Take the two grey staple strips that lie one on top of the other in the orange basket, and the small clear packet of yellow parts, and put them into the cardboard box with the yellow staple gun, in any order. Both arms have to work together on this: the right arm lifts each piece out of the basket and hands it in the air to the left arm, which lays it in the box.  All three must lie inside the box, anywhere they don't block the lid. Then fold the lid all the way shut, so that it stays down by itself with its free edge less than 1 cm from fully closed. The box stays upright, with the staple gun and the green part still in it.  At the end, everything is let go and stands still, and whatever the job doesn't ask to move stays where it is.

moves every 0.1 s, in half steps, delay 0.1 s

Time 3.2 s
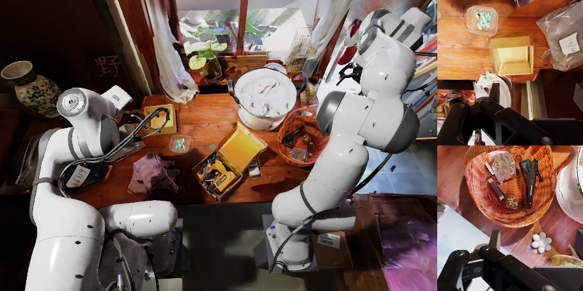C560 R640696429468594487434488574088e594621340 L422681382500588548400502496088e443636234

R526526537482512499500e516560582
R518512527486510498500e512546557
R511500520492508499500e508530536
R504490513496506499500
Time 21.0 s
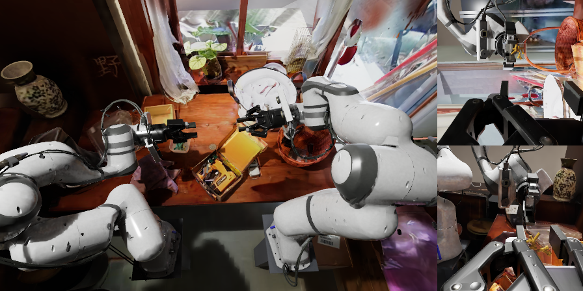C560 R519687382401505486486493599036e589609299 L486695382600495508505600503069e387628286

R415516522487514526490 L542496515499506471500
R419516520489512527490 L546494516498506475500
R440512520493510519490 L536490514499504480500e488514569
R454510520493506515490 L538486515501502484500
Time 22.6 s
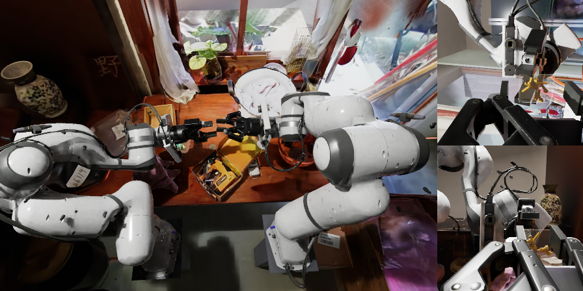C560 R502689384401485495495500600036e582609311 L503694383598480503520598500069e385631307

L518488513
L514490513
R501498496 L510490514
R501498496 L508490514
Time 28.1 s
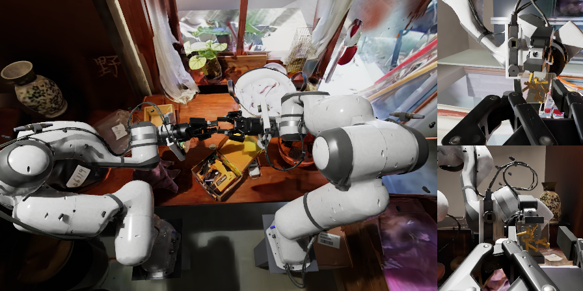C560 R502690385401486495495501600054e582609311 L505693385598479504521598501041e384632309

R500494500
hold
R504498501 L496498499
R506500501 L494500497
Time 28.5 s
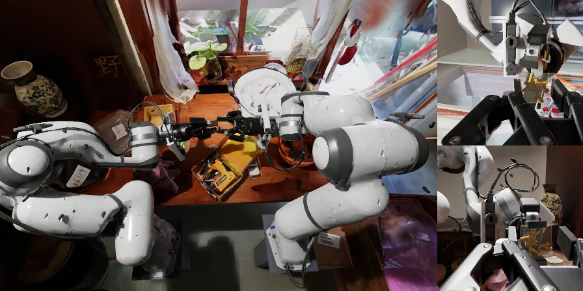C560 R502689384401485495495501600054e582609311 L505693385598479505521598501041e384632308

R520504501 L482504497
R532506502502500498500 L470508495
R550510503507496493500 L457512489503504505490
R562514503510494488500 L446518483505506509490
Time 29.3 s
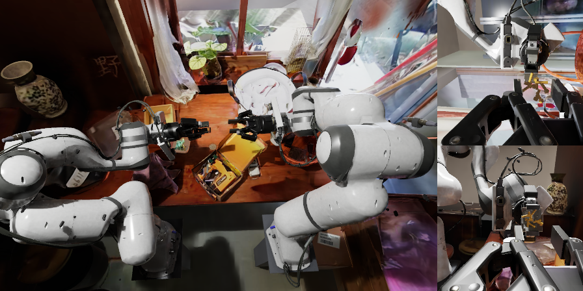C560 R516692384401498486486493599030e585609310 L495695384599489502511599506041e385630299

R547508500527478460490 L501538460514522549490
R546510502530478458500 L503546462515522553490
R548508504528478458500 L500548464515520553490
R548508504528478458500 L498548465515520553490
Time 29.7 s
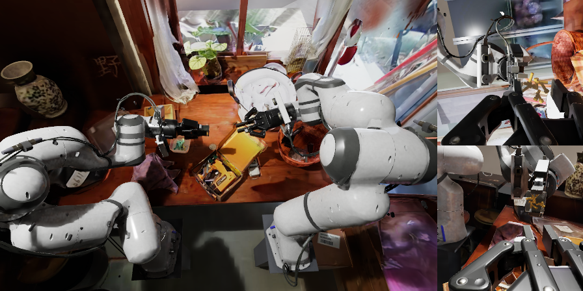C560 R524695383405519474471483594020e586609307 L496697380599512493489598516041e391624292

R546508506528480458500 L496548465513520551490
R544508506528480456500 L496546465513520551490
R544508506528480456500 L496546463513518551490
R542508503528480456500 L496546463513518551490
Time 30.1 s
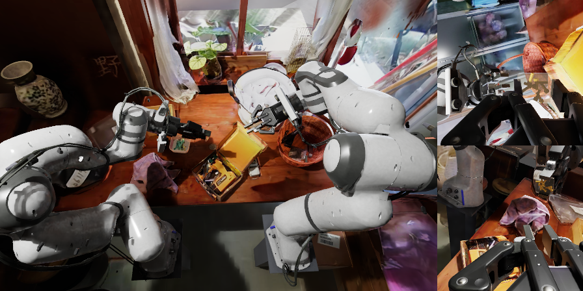C560 R533697383415541466455478587020e587609303 L496701377592537488467590527041e397621286

R542506505528480456500 L497546461511518551490
R542506505528480458500 L497544461512520549490
R544506506530480458500 L497548459512520549490
R544508506530480458500 L499552457512518549490
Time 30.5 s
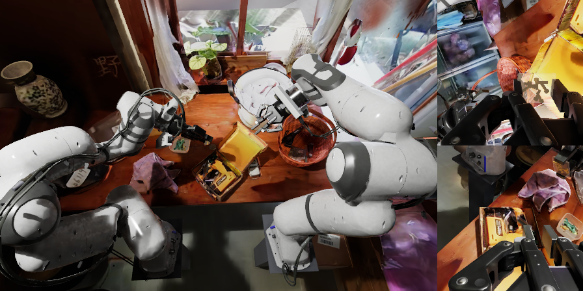C560 R541699383431562463440478577020e587609299 L496705374579560486449577538041e402619281

R548512504530480458500 L504560452512518549490
R550514505530480458500 L507566448512518549490
R556520504532480459500 L508572444512518549490
R560524504531480461500 L508576444512518549490
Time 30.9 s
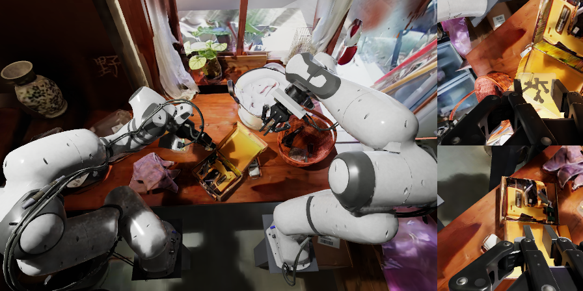C560 R550702383448577464428482567020e587609295 L497710370564576486437561548041e406617279

R564528503533478461500 L508578444511518551490
R567534500533478463500 L505580446511518551490
R568538496533476463500 L505582448511518553490
R568540494535474463500 L502584452511518553490e569476510
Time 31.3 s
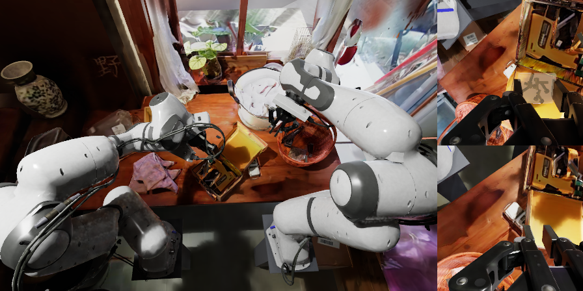C560 R563707384472592471417492556020e587610289 L501718362541591491429538559041e412615277

R566540493535472463500 L502584454511518553490e577474515
R566540493535470463500 L500584453511518555490
R566538493535470463500 L497580457509516550490
R566538493534470465500 L497574461508514546490
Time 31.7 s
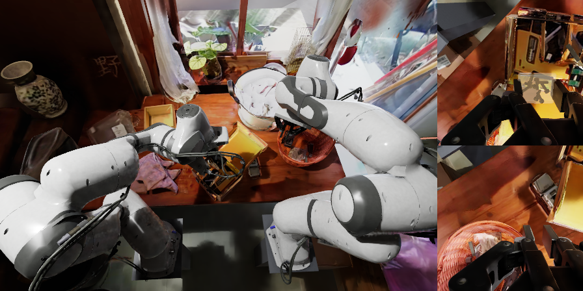C560 R576713384495598481410504544020e586611282 L504726356518598498427515567041e420613277

R566538493534470465500 L493562470504512537490
R568538494534470465500 L488552478501508531490
R568538494535468463500 L486538487498506522490
R566536495535468463500 L485528493495504515490
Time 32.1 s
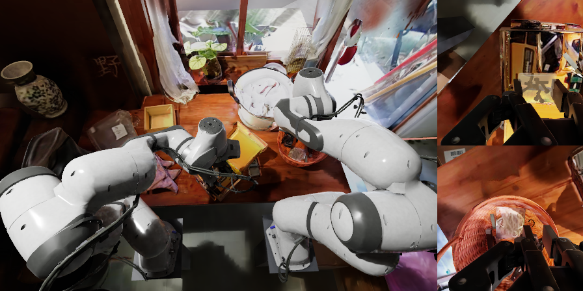C560 R587718384514599494408515535020e585613275 L505732353506600502429503570041e426611278

R566538495532468465500 L484522497494502511490
R564538495532470465500 L484520497494502511490
R561550500528474470500 L485520495494502511490
R556558504525480476500 L487520494494502511490
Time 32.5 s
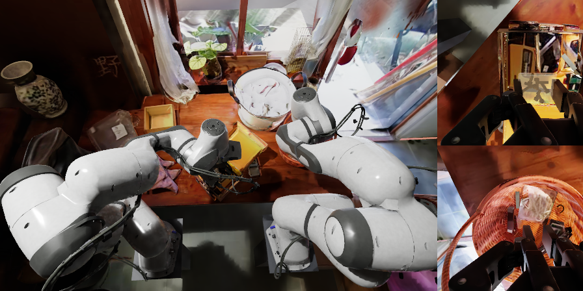C560 R601725384534593512408531523020e581615269 L505733353504600503429501571041e427611279

R532548504519486487500 L489518494492502509490
R525556510511492494500 L491512494495502507490
R519562520509494497500 L492504497495500505490
R520568526506496499500 L496498497
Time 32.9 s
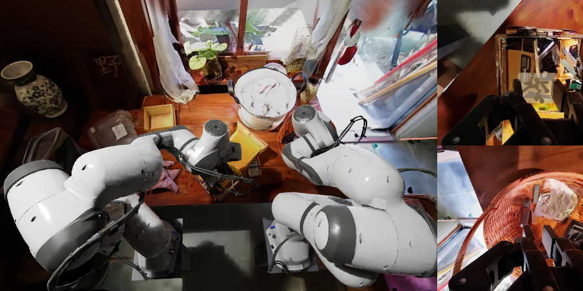C560 R608731384540590519409536521020e577615270 L504735353501600501430500571041e429610281

R506558521e503472590 L498496498
R501554520e511476589 L498496498
R498546524
R503538527
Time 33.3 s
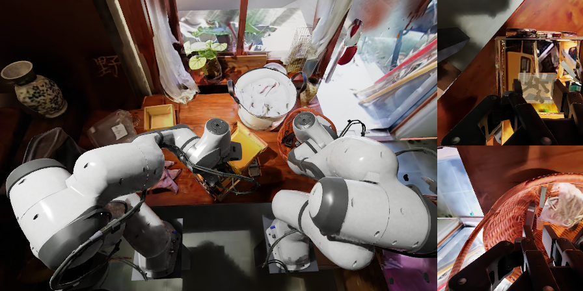C560 R612739385541589520409537520020e576611281 L503735353500600499430500571041e430610281

R503534527
R502530525
R496526524
R494522523503498505500
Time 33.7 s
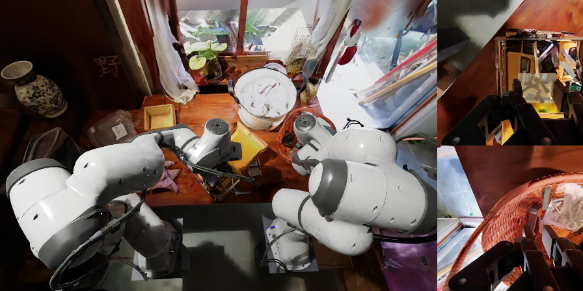C560 R614743386541589520409537520020e577609289 L503735353500600499430500571041e430610281

R492522523503498505500
R492520523506498503500
R490520523506498503500
R486516520505498505500
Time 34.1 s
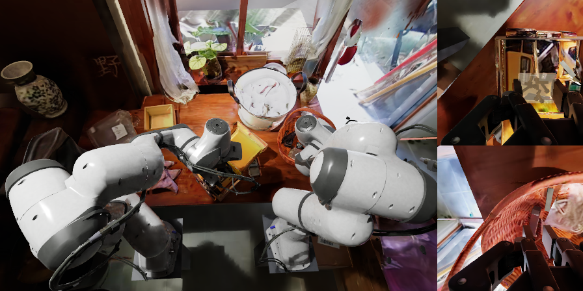C560 R616746386541589520410538520020e578609293 L503735353500600500430500571041e429610281

R482510519503498505500
R482506519503498505500
R481502517505498505500
R481502515505498505500
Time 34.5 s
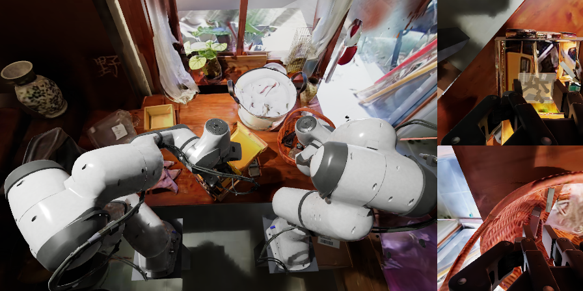C560 R616747387541589519409537520020e578609296 L503735352500600500430500571041e429610281

R481502515505498505500
R484502511
R490502508
R495502505
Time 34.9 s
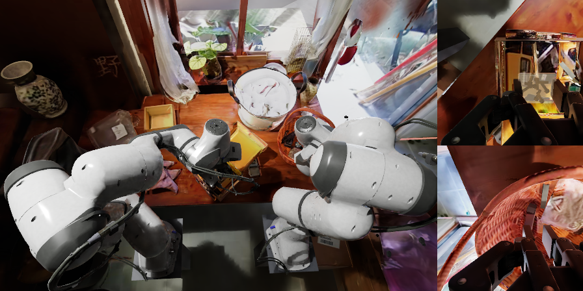C560 R614747389539589522409535520020e578609296 L503735352500600500430500571041e429610280

hold
hold
hold
hold
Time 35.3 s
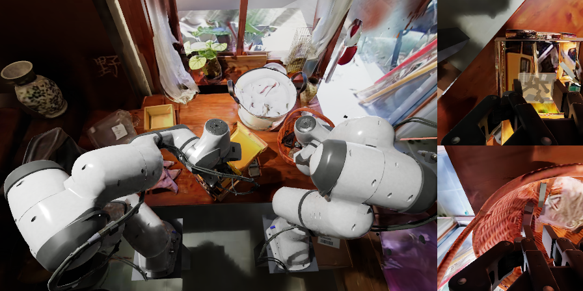C560 R614747389539590522408535520020e578608297 L503735352500600500430500571041e429610281

hold
R502506498 L502510500
R502512498 L502522500
R504532501 L504550503
R504548503 L506576503
R505562505 L506598503
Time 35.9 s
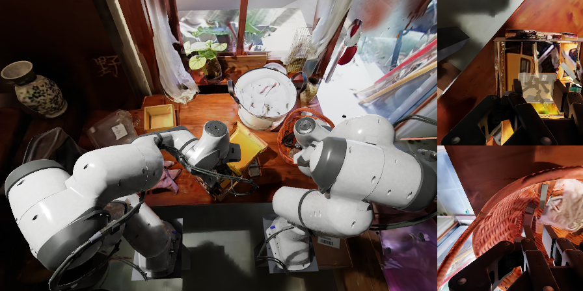C560 R615750388540589523409536520020e580609301 L503738352501600501430500571041e431610283

R505572507 L508610501
R505564509 L508600501
R504564511495502507500 L510596504
R506564511492502509500 L510592504
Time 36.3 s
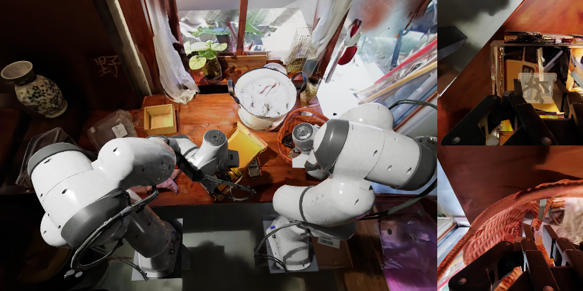C560 R615759388539589522408535520020e584610312 L503752352501600500429500571041e439609292

R506556511487502514500 L510582504
R508552510483502517500 L508572503
R509540508480500523500 L506556503
R510532504477498524500 L508542503
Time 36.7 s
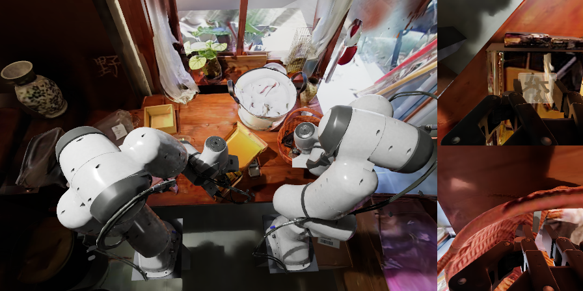C560 R615766389532593515406529520020e589612321 L503762352501600499429501571041e447609300

R510522500477498524500 L507528505
R509516497480496523500 L509518506
R505510497485496518500 L509512508
R501506496488496512500 L509510508
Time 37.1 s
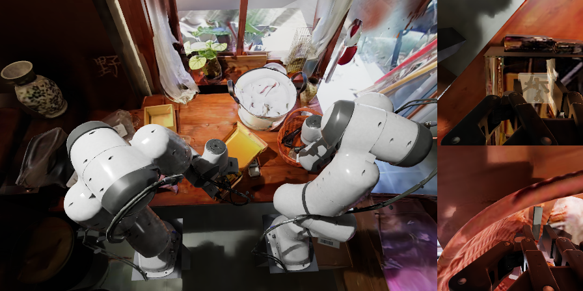C560 R617769390521598506404520518020e592613325 L503764352500600499429501570041e450610303

R501502494493496507500 L509508508502502500514
R501502492493496503500 L509508508502502500512
R502500490494496501500 L507508505500502500512
R502500490496496501500 L505506505500502502507
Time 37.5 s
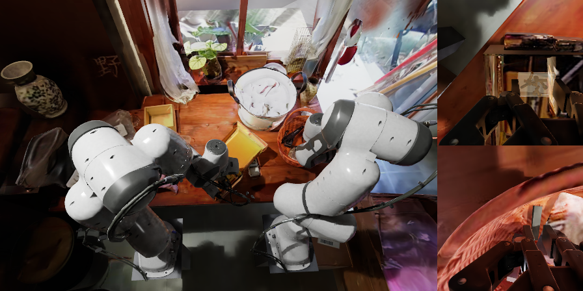C560 R616770390518598504403517517020e592614326 L503765352501600500430500571053e451610304

R502500490 L504504503
R501500492
R501500492
R499498494
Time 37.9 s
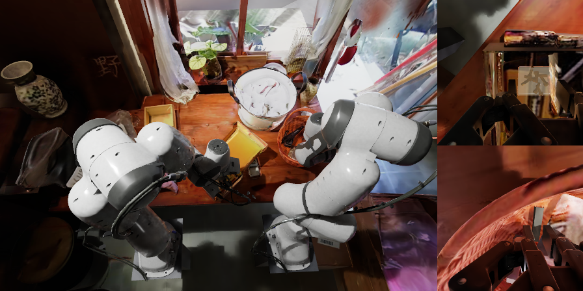C560 R617770390518598503403517515020e592614326 L504766353500600500430500571053e452610305

R499498496
R498498498
R498498498
L498494500
L498488500
L498472500
L496454499
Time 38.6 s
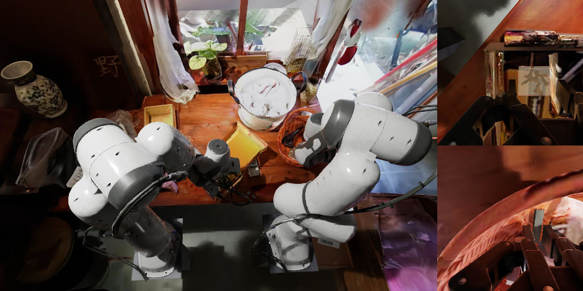C560 R617770389518598503403517515020e592614326 L504765353500600500430500571053e452610305

L496428497
L495404495
L495412495
L495406491
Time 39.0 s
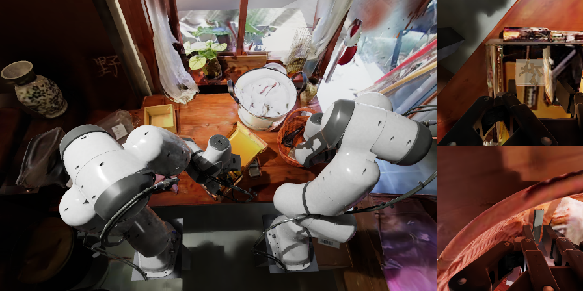C560 R617770389518598503403517515020e592614326 L504756354499600500430499571053e446609298

L496406489
L496406487
L498426486
L500436486
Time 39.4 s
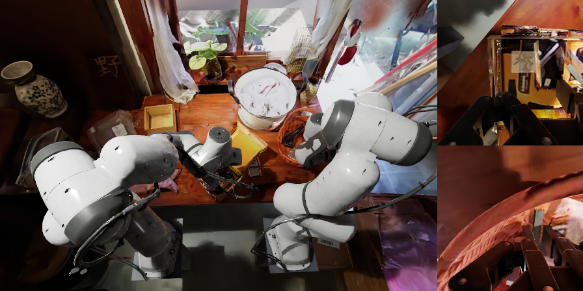C560 R617770389518598503403517515020e592613326 L504746355498600502430498571053e438609289

L501446484495500495500
L503450484495500495500
L503454484495500495500
L505460485493500495500
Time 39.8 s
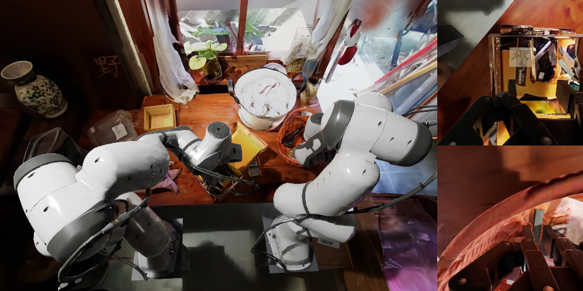C560 R617770389518598503403517515020e592613325 L503737355498600503430497571053e432610283

L505466483492500497500
L505472483492500497500
L507474483493502495500
L507474483493502495500
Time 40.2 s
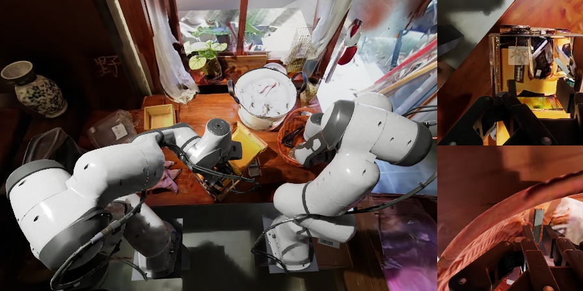C560 R617770389518598503403517515020e592613325 L503734355498600503429497571053e430610280

L507472483493502495500
L507478483493502495500
L507484483493502495500
L507488483493502495500
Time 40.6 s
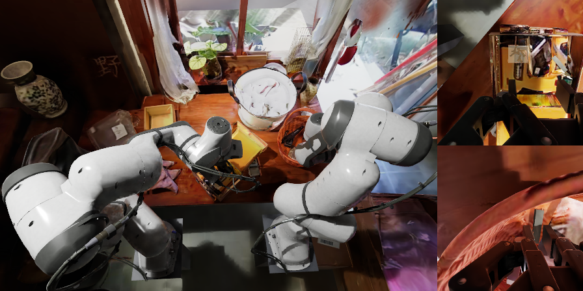C560 R617770389518598503403517515020e592613325 L503731355498600503429496571053e428611279

L507492483492502497500
L507492483492502497500
L507494485493502495500
L506496489495502495500
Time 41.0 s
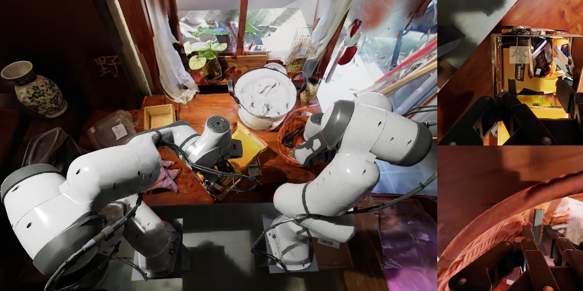C560 R617770389518598503403517515020e592613325 L503731354499600502429498570053e428611279

L503498492
hold
hold
hold
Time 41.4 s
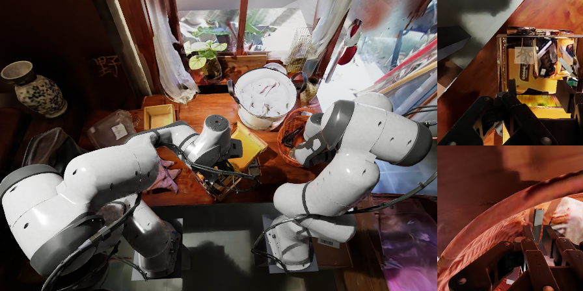C560 R617770389518598503403517515020e592613325 L504730353501600500430501571053e427611279

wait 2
R500506500
R500510500
R500514500
R500520500
R500520500
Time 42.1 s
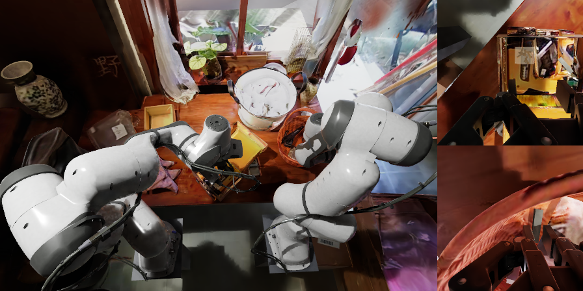C560 R616770389518598504403518516020e592613326 L504730353501600500430501571053e427611279

R502518500
R504516501
R504516501
R504516501
